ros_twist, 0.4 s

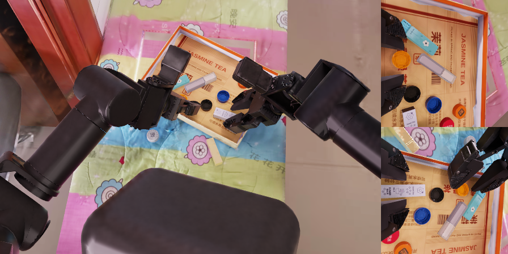R 499 -55 41, 15 53 -84, 96 -29 -1, 31. L 530 74 38, 50 -22 -84, -41 -91 0, 40. Camera 51 3 1002, 39 4 -92, 10 -99 0

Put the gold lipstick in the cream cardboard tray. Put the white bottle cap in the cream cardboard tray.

right_twist: {linear: {x: -0.113, y: 0.024, z: 0.060}, angular: {x: 0.00, y: 0.01, z: -0.88}}
right_gripper: {position: 0.032}
left_twist: {linear: {x: -0.092, y: 0.072, z: 0.060}, angular: {x: 0.02, y: 0.01, z: -0.72}}
left_gripper: {position: 0.045}
